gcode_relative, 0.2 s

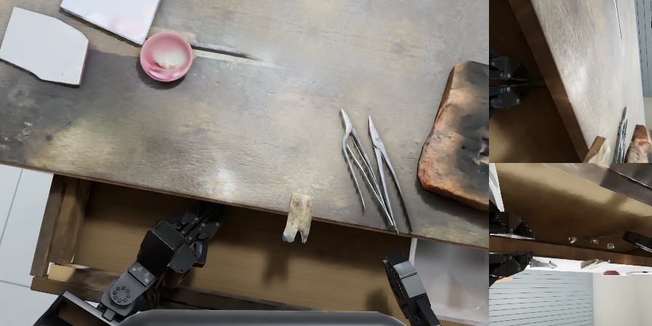R 195 -221 -10, 89 39 -26, 24 10 97, 20. L 263 67 -86, 68 -46 -56, -56 -83 0, 6. Camera 157 8 821, 20 2 -98, 10 -100 0

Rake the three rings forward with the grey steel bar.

T1 G91 G1 X0.0 Y0.0 Z0.0 A0.0 B0.0 C0.0 S19.4
T2 G91 G1 X14.4 Y-17.9 Z-10.7 A-1.3 B-1.6 C-1.0 S0.0
